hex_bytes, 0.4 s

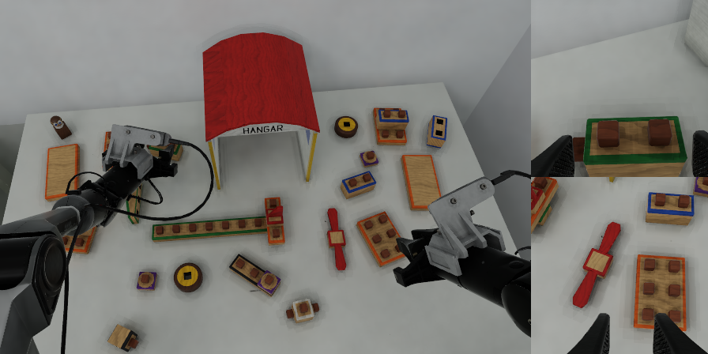R 218 582 229, -28 77 57, 90 0 44, 25. L -227 710 485, 20 50 84, 97 -1 -23, 62. Camera 772, 0 86 51, 100 0 0

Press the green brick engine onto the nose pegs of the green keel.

800800800800800800B728088038D2800800800553
